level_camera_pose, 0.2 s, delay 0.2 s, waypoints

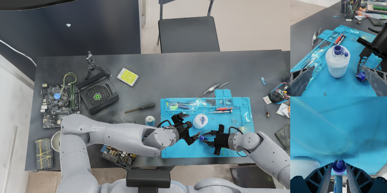R 272 1177 167, -68 71 18, -25 0 -97, 21. L 210 1082 214, 69 59 41, 51 -1 -86, 82. Camera 1197, -1 95 31, 100 1 0
R568794292432571518475500403021 L552770304569559541551499414082

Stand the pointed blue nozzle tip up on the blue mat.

R571791291432572517476500403010 L552770304569559541551499414083
